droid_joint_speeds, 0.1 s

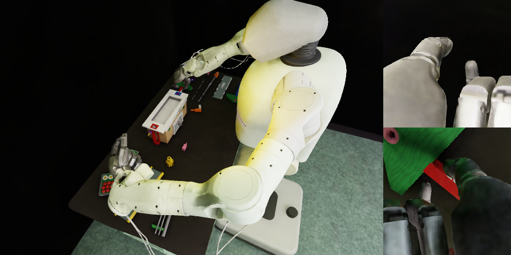R joints 75 -37 -8 61 -117 17 -15, 578 -298 22, 5 -26 -96, -100 1 -5, 29, tips -32 -77 200, -28 -111 199, -15 -76 100, 4 -80 92, 22 -87 79. L joints 73 -70 7 63 24 45 -23, 522 361 299, 20 -91 37, 58 -20 -79, 32, tips -35 84 195, -33 123 194, -12 79 98, 5 80 91, 24 86 80. Camera 148 690 863, 22 -61 -76, -94 -34 0

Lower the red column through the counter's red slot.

[-0.02, 0.03, 0.00, -0.05, 0.00, -0.03, 0.00, 0.66, 0.000, 0.000, 0.000, 0.000, 0.000, 0.000, 0.000, 0.000, 0.000, 0.000, 0.000, 0.000, 0.000, 0.000, 0.000, 0.00, 0.00, 0.00, 0.00, 0.00, 0.00, 0.00, 0.65, 0.000, 0.000, 0.000, 0.000, 0.000, 0.000, 0.000, 0.000, 0.000, 0.000, 0.000, 0.000, 0.000, 0.000, 0.000]
